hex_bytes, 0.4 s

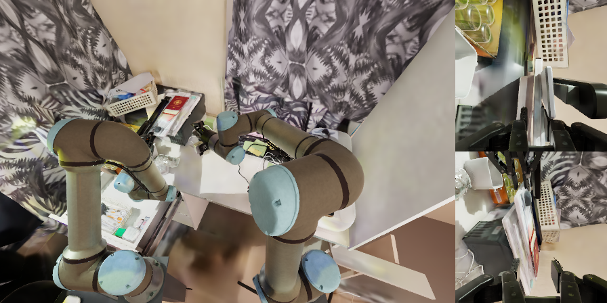R -153 663 682, -63 26 73, -17 -96 20, 42. L -385 743 710, 11 6 99, -6 -100 7, 23. Camera 919, 1 77 63, 100 -1 0

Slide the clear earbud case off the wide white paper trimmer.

80080080080080080084D7FE7F68007EF7FE8004FA
